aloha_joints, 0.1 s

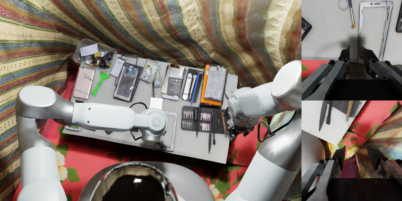R joints 58 69 -150 108 136 -27 5, 276 -345 105, -24 -17 -96, 43 -90 5, 44. L joints -6 -70 76 -104 -144 3 -73, 299 -19 58, 5 -1 -100, -11 -99 0, 23. Camera 116 -24 1369, 23 2 -97, 3 -100 -1
[-0.099, -1.220, 1.325, -1.809, -2.510, 0.045, -1.280, 0.25, 1.006, 1.199, -2.614, 1.887, 2.376, -0.479, 0.093, 0.48]

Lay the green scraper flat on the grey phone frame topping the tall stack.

[-0.132, -1.133, 1.354, -1.869, -2.437, 0.082, -1.239, 0.33, 1.006, 1.199, -2.614, 1.887, 2.376, -0.479, 0.093, 0.49]
